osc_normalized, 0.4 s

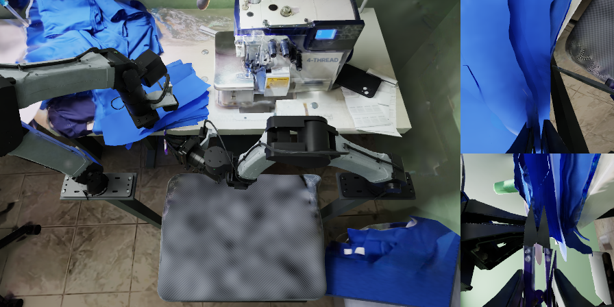R 126 196 46, 55 84 2, -12 11 -99, 22. L 176 259 54, -1 2 -100, -87 -50 0, 8. Camera -218 8 748, 39 1 -92, 0 -100 -1

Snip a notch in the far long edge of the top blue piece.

[-0.006, 0.004, 0.011, 0.000, 0.002, -0.007, 0.61, 0.011, 0.004, 0.019, 0.000, 0.000, 0.000, 1.00]
